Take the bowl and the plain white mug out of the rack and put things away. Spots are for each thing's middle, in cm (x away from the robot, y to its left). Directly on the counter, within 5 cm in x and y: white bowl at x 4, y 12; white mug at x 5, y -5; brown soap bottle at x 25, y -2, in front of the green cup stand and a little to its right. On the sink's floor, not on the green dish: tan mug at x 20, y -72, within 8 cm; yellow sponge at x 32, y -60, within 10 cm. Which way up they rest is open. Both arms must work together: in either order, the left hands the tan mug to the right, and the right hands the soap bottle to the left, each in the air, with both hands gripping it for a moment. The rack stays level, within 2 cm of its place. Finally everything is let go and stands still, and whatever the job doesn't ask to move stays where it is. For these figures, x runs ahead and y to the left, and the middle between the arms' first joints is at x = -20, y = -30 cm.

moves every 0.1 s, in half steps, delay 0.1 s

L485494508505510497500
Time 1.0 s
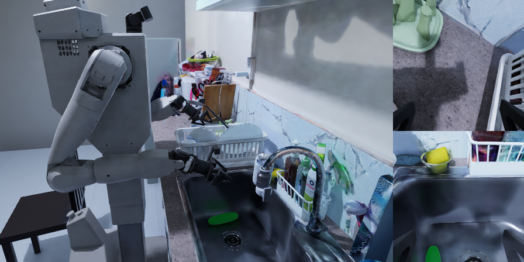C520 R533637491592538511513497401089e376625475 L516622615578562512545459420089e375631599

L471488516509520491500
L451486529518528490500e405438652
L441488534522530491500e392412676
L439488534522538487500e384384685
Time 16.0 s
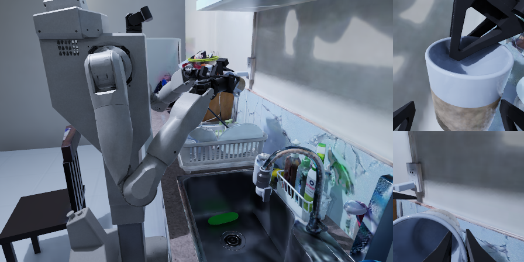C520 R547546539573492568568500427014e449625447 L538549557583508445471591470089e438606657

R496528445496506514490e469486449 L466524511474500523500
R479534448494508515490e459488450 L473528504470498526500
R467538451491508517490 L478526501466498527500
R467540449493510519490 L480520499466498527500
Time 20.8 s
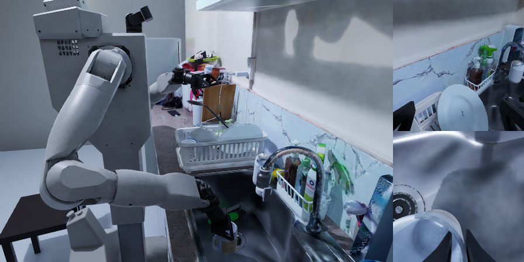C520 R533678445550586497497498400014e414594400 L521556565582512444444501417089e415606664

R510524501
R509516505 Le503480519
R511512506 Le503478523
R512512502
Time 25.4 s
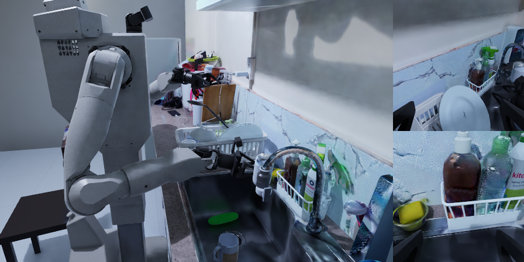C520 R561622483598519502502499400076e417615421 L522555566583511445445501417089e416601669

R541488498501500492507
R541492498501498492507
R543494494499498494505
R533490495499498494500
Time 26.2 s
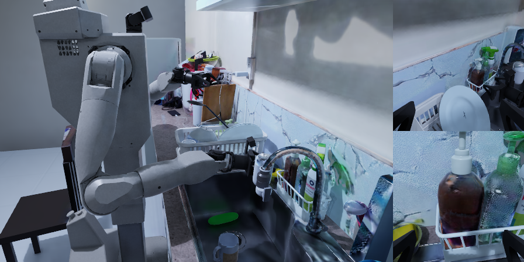C520 R573620483599512504504500400089e426617425 L522555566583511445445501417089e416601669

R516496498
R516496498499498496500
R516494500
R510496497
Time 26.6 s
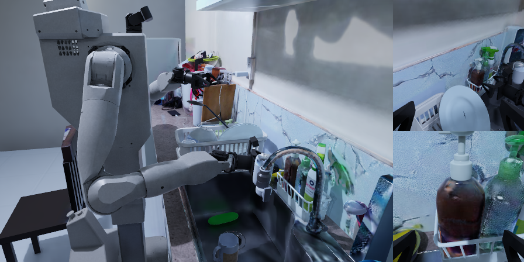C520 R577620483599510505505500400089e428618426 L522555566583511445445501417089e416601669

R506498499
hold
hold
hold
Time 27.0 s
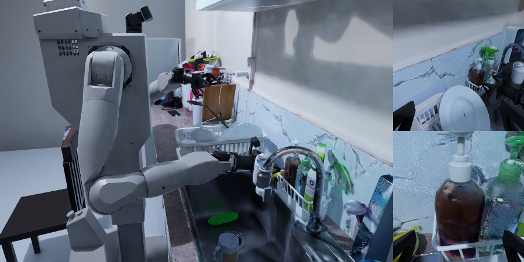C520 R578620482599510505505500400089e430618426 L522555566583511445445501417089e416601669

hold
R522498501500508500496
R542498504500516500500
R553494508502514498495
R549492511502508498500
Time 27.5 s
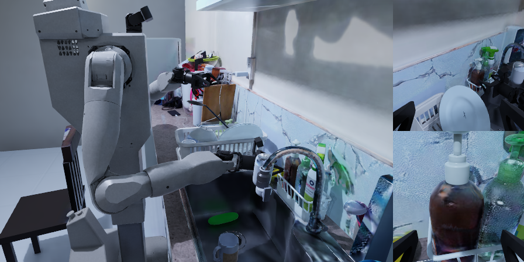C520 R582620483600509499499499400085e433620430 L522555566583511445445501417089e416601669

R534496501
R529498496
R525498498
R523500497
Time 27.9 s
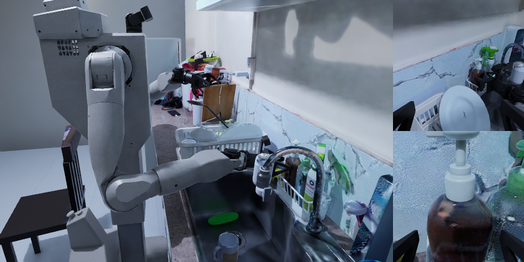C520 R589619483600509496496500400084e439621435 L522555566583511445445501417089e416601669

R514498502
R512500502
R514502502
R516502500
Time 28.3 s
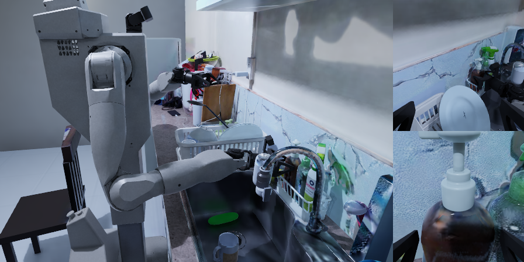C520 R592619483600509496496500400084e442621436 L522555566583511445445501417089e416601669

R516500500
R512500500
R506500501500500500460
R500502502500500500460e497506510
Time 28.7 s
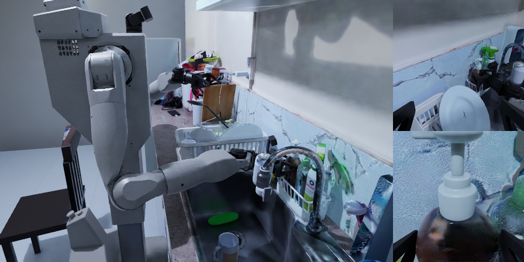C520 R595619483600509496496500400080e444621437 L522555566583511445445501417089e416601669

R500502502500500500460e497506510
R497504504502500500460
R498504502502500500460
hold
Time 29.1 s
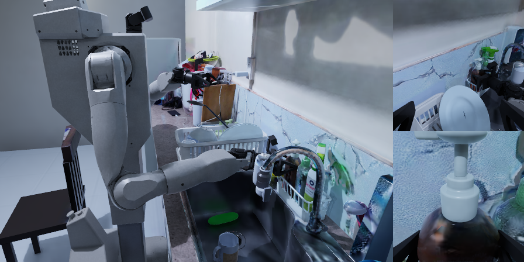C520 R595619483600509496496499400075e444622438 L522555566583511445445501417089e416601669

hold
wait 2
R498466500
R498430500
R500390500
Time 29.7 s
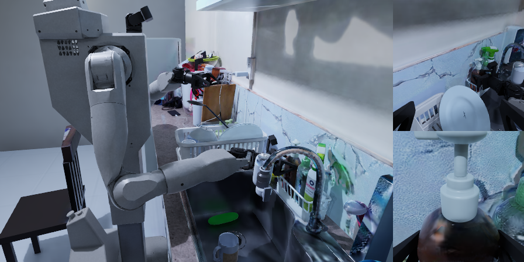C520 R594619484599511496496500400075e444622438 L522555566583511445445501417089e416601669

R504356499499500492490
R504332501499498490490
R502328502500498488490e540488502
R486352512501492490490e527490498
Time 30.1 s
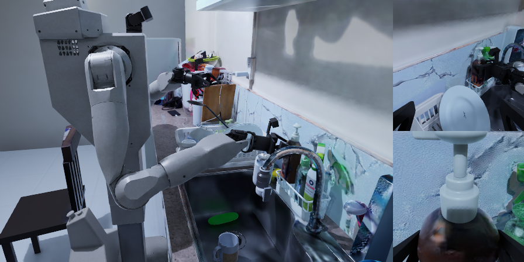C520 R593599484599514497497499400075e447620436 L522555566583511445445501417089e416601669

R472376524501486492490
R462402537501480494490
R461414529499482492490
R465412517499486492490
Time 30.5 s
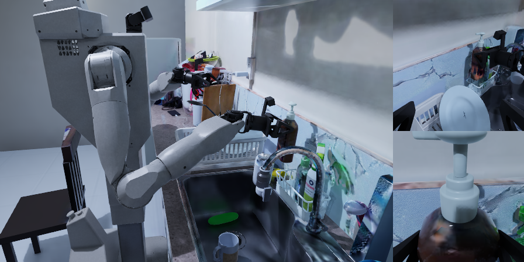C520 R588581491599513509509501400075e450618434 L522555566583511445445501417089e416601669

R465416519499486494490
R464418525499484494490
R464412527499482492490
R464410523499484490490
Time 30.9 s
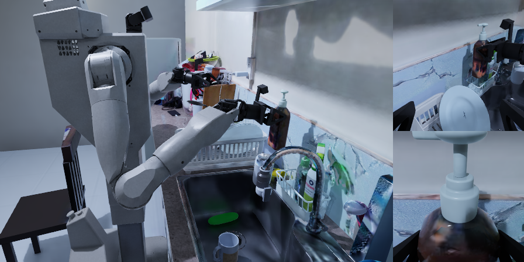C520 R580571497597514521521501402075e450616430 L522555566583511445445501417089e416601669

R465410521501484490490
R462416527501484492490
R461418531499484492490
R461420535499482492490e529466470
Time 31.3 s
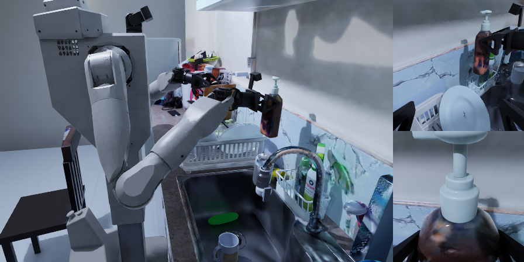C520 R573560503594513533533501406075e453613427 L522555566583511445445501417089e416601669

R461422535501482492490e532460462
R460428537499482492490
R462432541499482492490
R460440551501480492490e534464477
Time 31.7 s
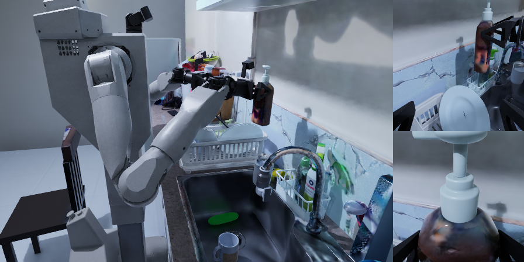C520 R566551509589513543544501410075e457608423 L522555566583511445445501417089e416601669

R458442553503480492490e535456471
R461446549499482492490
R465444545499484490490
R464454555503480492490e536468491
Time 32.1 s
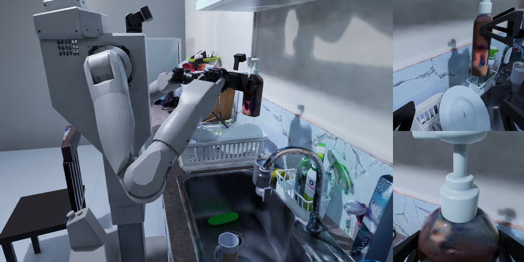C520 R557545522581513558558500419075e463602419 L522555566583511445445501417089e416601669

R459462561503478494490e536464487
R461462557501480492490
R468458552501484490490
R467462558503484492490e541478508
